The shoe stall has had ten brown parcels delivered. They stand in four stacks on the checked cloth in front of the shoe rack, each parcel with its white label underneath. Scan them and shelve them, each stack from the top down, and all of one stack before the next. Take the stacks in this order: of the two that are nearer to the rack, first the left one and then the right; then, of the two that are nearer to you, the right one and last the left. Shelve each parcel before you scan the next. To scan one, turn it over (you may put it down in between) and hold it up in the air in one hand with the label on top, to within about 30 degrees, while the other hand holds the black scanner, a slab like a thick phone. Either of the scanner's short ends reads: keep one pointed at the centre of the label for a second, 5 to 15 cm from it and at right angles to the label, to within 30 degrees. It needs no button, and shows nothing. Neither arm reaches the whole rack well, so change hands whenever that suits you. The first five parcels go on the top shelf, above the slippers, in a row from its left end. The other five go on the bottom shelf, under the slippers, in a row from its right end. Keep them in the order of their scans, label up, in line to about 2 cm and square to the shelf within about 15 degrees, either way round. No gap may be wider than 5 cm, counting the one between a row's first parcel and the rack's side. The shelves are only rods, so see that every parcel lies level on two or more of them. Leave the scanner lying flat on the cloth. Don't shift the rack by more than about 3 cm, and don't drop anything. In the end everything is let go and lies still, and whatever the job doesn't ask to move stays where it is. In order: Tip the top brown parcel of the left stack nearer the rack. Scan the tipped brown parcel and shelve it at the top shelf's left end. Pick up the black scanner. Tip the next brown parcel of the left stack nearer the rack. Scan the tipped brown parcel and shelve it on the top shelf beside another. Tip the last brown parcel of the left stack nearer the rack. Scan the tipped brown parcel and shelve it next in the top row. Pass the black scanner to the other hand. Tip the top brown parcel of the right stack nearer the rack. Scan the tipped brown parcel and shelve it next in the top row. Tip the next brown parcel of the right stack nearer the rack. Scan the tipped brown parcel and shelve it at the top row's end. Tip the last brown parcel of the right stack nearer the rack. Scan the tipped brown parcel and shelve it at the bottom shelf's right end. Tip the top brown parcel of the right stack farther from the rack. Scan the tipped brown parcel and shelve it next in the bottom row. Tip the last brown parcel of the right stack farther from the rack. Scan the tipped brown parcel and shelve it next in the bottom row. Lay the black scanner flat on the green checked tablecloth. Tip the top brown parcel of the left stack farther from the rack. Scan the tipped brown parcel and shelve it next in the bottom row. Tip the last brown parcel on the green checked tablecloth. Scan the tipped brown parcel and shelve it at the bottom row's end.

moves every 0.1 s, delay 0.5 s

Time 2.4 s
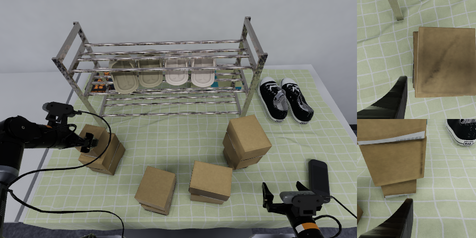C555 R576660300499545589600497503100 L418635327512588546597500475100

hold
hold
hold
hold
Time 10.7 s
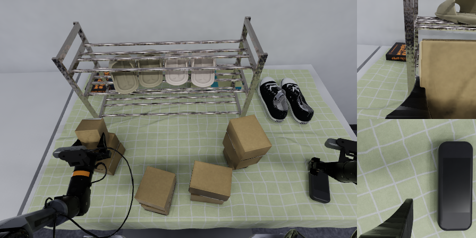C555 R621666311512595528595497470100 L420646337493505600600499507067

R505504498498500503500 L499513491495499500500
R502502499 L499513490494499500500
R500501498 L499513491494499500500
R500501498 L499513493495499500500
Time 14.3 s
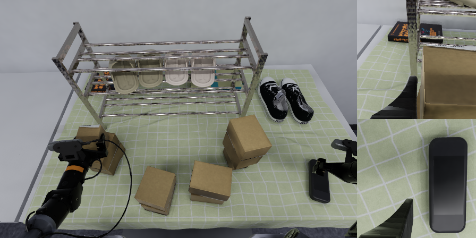C555 R625669311507597524595501468100 L419644336493532594600500507080

R507524516486501504500 L506509494472502496500
R507529517484501505500 L504510494472501497500
R506529515484500505500 L503510494474501497500
R504521510488500503500 L503510494480500498500
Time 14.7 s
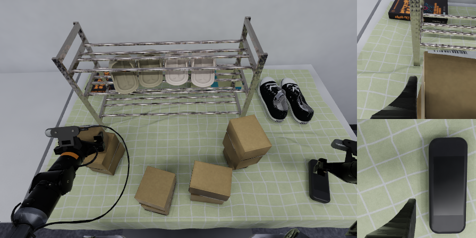C555 R626670311506597523595502468089 L418642336492555583600500509080

R503518506491500502500 L503509493480501498500
R501516503494500501500 L502508494481501498500
R501516502495500500500 L502507494481501498500
R500510501497500500500 L502507494486501499500
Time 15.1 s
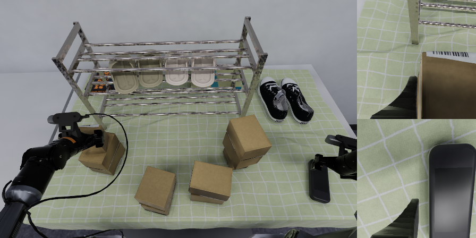C555 R628679317500600508594502467089 L419643336496576565600499508080

R501508501 L501506494487500499500
R501507502 L501506494488500499500
R501508502 L502505494487501499500
R501509502 L502505494487500499500
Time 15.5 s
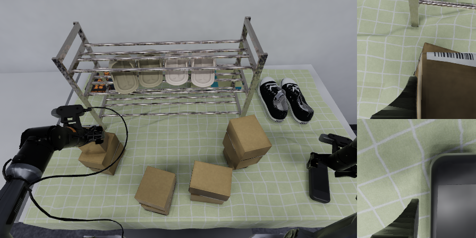C555 R629685319497600500594503467089 L419644336497586551600499508080

R500508501 L502505494489500499500
R499508500 L502505494489500499500
R498509499 L502505493489501499500
R498507499499499499460 L502504494491501500466
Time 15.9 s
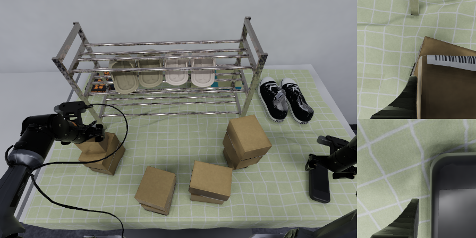C555 R629688319496600498594503467089 L419645336498591541600499508080

R498505499499499499460 L502503494494501500466
R498503499500499499460 L502503494496501500479
R499502499500500499460 L502503494496501500482
R499502499500500499460 L502503494496501500482
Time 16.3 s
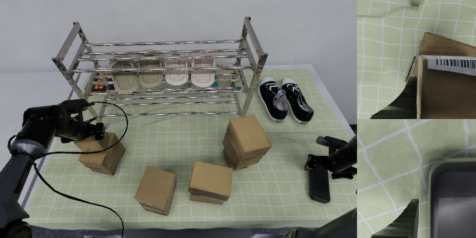C555 R630690319497600499594502466089 L419645336499594533600498508080

R498502500500500499460 L501503494496500500482
R498502499 L501503496
R499502499 L501502497
R499502499 L501502498
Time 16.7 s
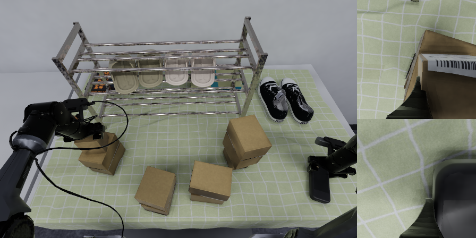C555 R630690319497600498594502467062 L419645336499595531600498508066

R499502499 L500502498
R499502499 L500501499
R499502499
R499502499
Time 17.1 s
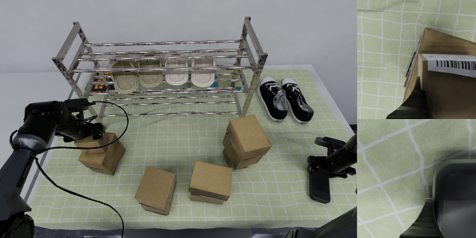C555 R630690319498600499594502467062 L420645335499596529600499507066

R499502499
R499496499 L500495500502500500490
R500490500501500500490 L500490500505500500490
R500476501505500498490 L501479501511501501490
R499462502510499497490 L501468502517501502490
R497453509514497495490 L505467506521502502490
R494451515515496494490 L508470511525504502490
R494461514512496495490 L508477512522504502490
R488465519509494496490 L509481512521504502490
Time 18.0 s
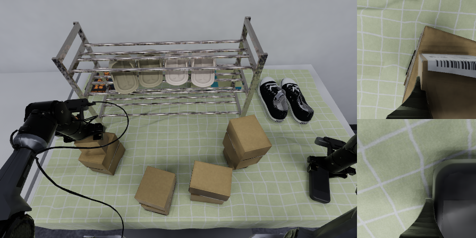C555 R629689319498600499594501467062 L420645334499596529600499508066

R484466524508491496490 L511483512521504501490
R480464528508490496490 L513483512522505501490
R479461530509490496490 L513482512523505501490
R478459530510490496490 L514480511523505501490
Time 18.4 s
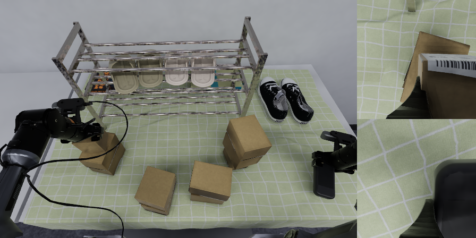C555 R629676322505599513595500469062 L422639333499590545600499505066

R477459529510490496490 L514479510523505500490
R484468521507493497490 L509480509518503500490
R482467519507494497490 L509479507519503500490
R478465519508493497490 L511478506520504500490
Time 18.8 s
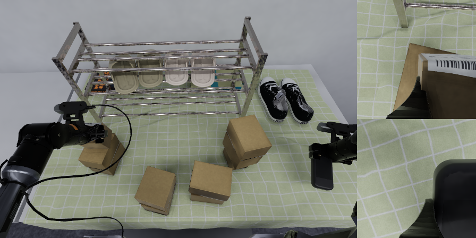C555 R622668329507598520598498479062 L426638334501582557600499500066

R476459521509492497490 L513478505522505499490
R482466516508494497490 L509478506518503499490
R481465515508494498490 L509477504519503499490
R478463514508493498490 L511476502520504498490
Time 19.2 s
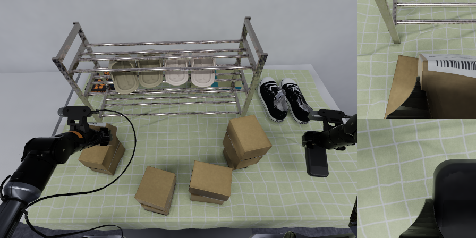C555 R616661336507596527599496489062 L430637335504573568600499495066

R473459516509492497490 L513475500522505498490
R480465513508494498490 L509476502519503498490
R479465511509494498490 L511476504519503498490
R477462510509493498490 L512476505521504497490
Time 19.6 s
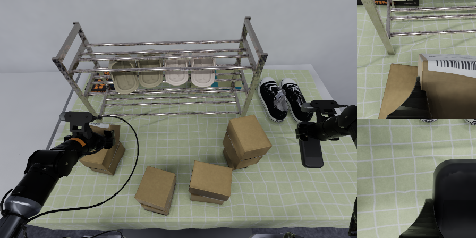C555 R608653342507594533600494497062 L433636335507564576600499491066

R471457510510492498490 L514475505522505497490
R478464508509494498490 L510475505519504497490
R478464506509494499490 L513475510519504497490
R475462505509493499490 L516476514520504496490
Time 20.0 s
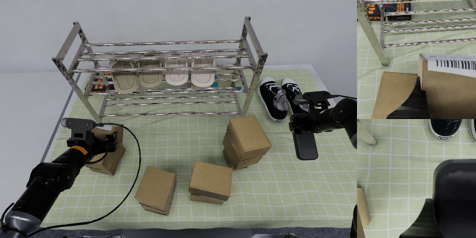C555 R600646345505592539600493505062 L436635333512554583599499487066

R471456505510492499490 L519477517522505496490
R478463504509494499490 L514480513518504497490
R477462502509494499490 L514480512518504496490
R474461500510493500490 L517480512519505495490
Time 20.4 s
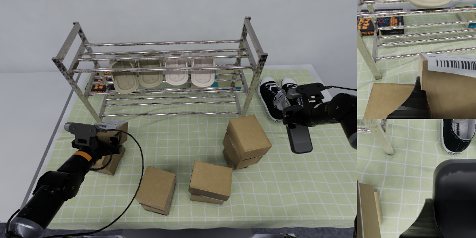C555 R592638348502589545599491513062 L440634334517543589598500482066

R471456499511492500490 L522480512520506495490
R478463499509494500490 L516480509517504496490
R477462497509494500490 L515479505517504496490
R474460495510493501490 L516479503519504494490
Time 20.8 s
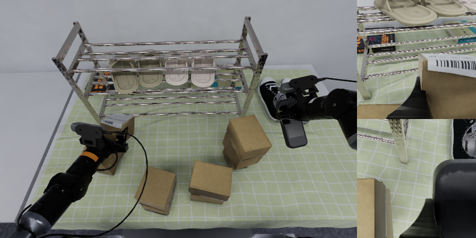C555 R583630349499587550597490520062 L445633338522530593597500477066

R471455493511492501490 L519480503520505493490
R479462495510494501490 L513479502517503495490
R478462494510494501490 L511478499517503494490
R475460493511494502490 L512478495518504494490
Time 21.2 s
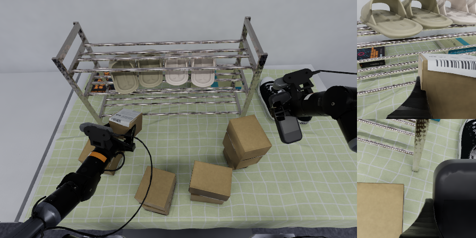C555 R575623349495584555595488527062 L452633341529518594596500471066

R471456492511493503490 L513479493519504493490
R468455498513493504490 L511479493517504494490
R467457504514493505490 L508479493515503495490
R469461508514494505490 L505480494513502495490
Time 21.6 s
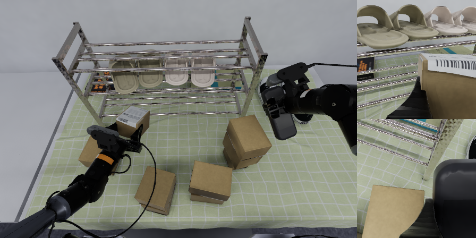C555 R567615347490580559593487534062 L457633341535506594594499465066

R473464512513496505490 L502481495511501496490
R477470513511497505490 L500482497509500497490
R482474513510498505490 L499482498508500497490
R485476511509499504490 L499484498507499497490
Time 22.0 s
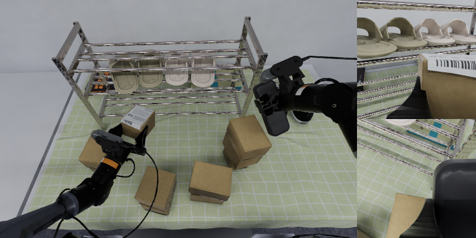C555 R556606346482575564590487541062 L461632340539494592592499461066

R488476509509499504490 L499484498507499498490
R490476508509499504490 L498483498507499498490
R492476507508499503490 L497486499506499498490
R492477506508499503490 L497489499504499498490
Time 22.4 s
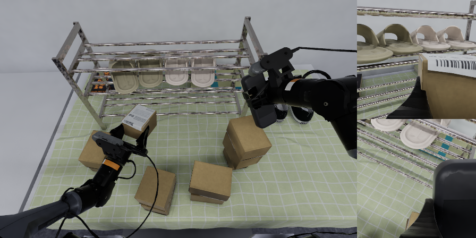C555 R548601349476569568589487545062 L462631339540491591591499460066

R491477506508499504490 L498492499503499499490
R491477506508499504490 L498496500
R494478505507500503490 L499497500
R497479503507500503490
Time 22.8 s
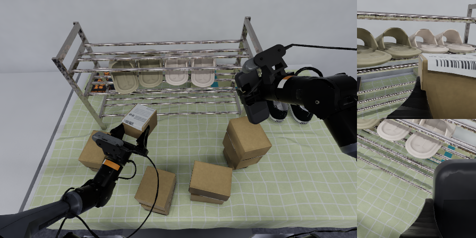C555 R544600351474567570588487545062 L463629339540487591591500459066

R499479502507500503490
R499480502507500502490
R499480502506500502490
R500481501506500502490
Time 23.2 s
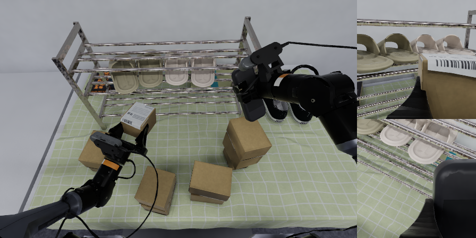C555 R542599353472565570588488546062 L462628339540485591592500460066

R500483501505500502490
R500488500504500501490
R500492499
R500495499
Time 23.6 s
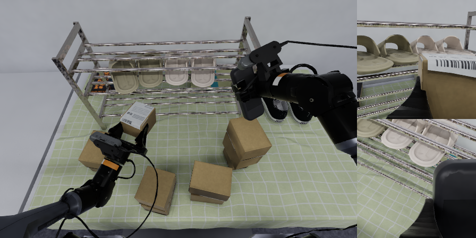C555 R541598353472564571588488546062 L462627339540484591592500460066

R500497499
hold
hold
R487495504502498502490
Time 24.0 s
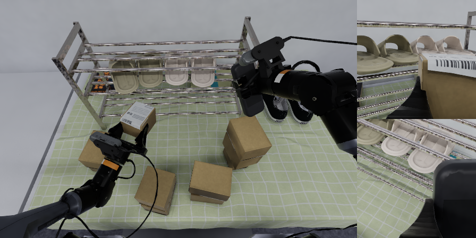C555 R541595354471561574588487546062 L462627339540484591592500460066

R473490509505497505490
R463486514507496507490
R473493513504497505490
R473494512504497505490
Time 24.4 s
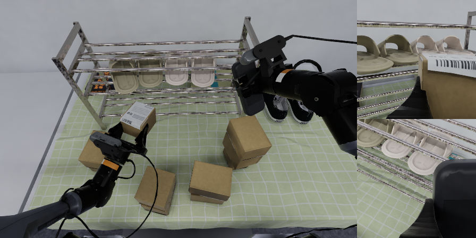C555 R541594353471561574588487545062 L462627339540484591592500460066

R468493510504496506490
R462490511505495507490
R471493508504497505490
R471493507504497506490
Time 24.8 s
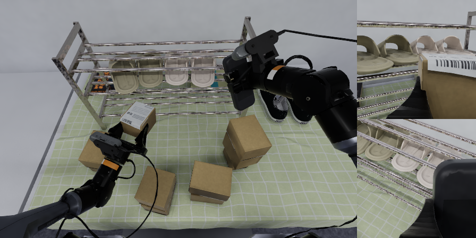C555 R532589356464553576587489549062 L462627339540484591592500460066

R466492506504496507490
R460489506505495508490
R471493505504496505490
R470493503504496506490
